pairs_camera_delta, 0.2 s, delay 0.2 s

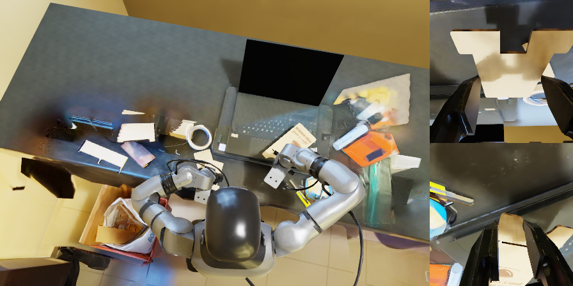R 224 84 1034, 1 28 96, -82 -54 17, 26. L -15 111 1071, 11 -2 99, -96 -27 11, 64. Camera 1107, 0 -33 -94

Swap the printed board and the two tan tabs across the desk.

R: position x=+65 y=-6 z=+2 rotation rx=-0.3 ry=-9.4 rz=-29.7 grip=-26 | L: position x=+112 y=+26 z=-4 rotation rx=-0.7 ry=-0.6 rz=+1.1 grip=-41
